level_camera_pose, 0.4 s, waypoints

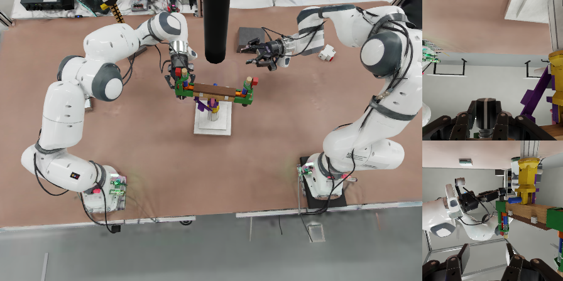R 146 871 645, -92 -15 -36, 36 3 -93, 54. L -133 933 493, 5 25 -97, 100 5 7, 28. Camera 1164, 0 96 29, 100 0 0
R537718411408485464536503407054 L467733373505525403600505507028

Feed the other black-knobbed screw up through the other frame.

L467733374499526404600507501000
